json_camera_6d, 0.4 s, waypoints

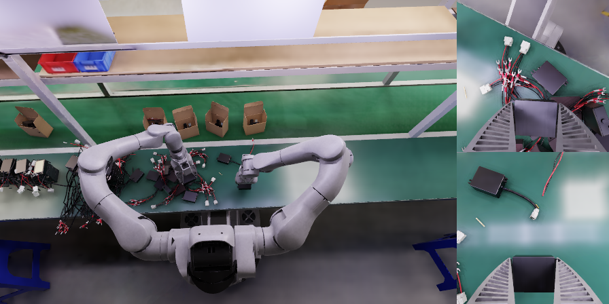R 87 161 1326, -1 31 95, 100 -3 2, 69. L -210 142 1313, 11 65 75, -87 43 -24, 69. Camera 1310, 0 -50 -87
{"right": {"position": [0.087, 0.161, 1.326], "rotation": [-0.031, -0.950, 0.310, 0.999, -0.028, 0.016], "gripper": 0.069}, "left": {"position": [-0.210, 0.142, 1.313], "rotation": [0.479, 0.630, -0.612, -0.871, 0.429, -0.240], "gripper": 0.069}}

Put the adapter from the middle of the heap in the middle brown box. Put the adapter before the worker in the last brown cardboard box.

{"right": {"position": [0.095, 0.120, 1.318], "rotation": [-0.050, -0.961, 0.273, 0.999, -0.044, 0.026], "gripper": 0.062}, "left": {"position": [-0.198, 0.097, 1.315], "rotation": [0.487, 0.629, -0.606, -0.866, 0.437, -0.242], "gripper": 0.063}}
